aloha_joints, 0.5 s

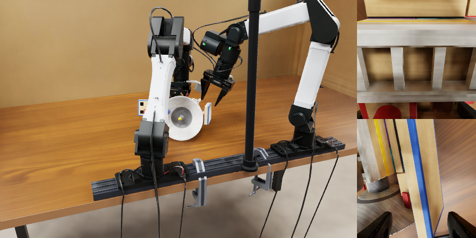R joints 42 84 64 -53 -9 86, 212 -14 140, 10 33 -94, -67 -68 -31, 50. L joints -30 129 111 -88 1 88, 315 60 89, -25 12 -96, -84 47 28, 63. Camera -722 420 517, 87 -30 -40, -33 -95 -1
[-0.518, 2.248, 1.933, -1.536, 0.015, 1.537, 0.66, 0.734, 1.463, 1.122, -0.918, -0.164, 1.509, 0.52]

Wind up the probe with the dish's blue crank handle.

[-0.518, 2.271, 1.898, -1.505, 0.024, 1.541, 0.24, 0.754, 1.467, 1.099, -0.897, -0.158, 1.507, 0.52]
